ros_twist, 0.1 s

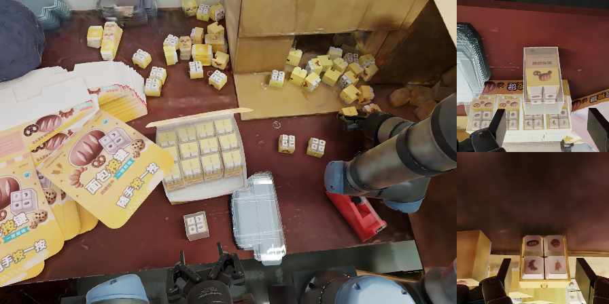R 493 -445 35, 71 8 -70, -11 99 0, 58. L 137 24 122, 71 9 -69, -12 99 1, 72. Camera 72 3 747, 42 -9 -90, -10 -99 5

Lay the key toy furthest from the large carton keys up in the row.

right_twist: {linear: {x: 0.000, y: 0.000, z: 0.000}, angular: {x: 0.01, y: 0.00, z: -0.04}}
right_gripper: {position: 0.018}
left_twist: {linear: {x: 0.000, y: 0.000, z: 0.000}, angular: {x: 0.00, y: 0.00, z: 0.00}}
left_gripper: {position: 0.072}
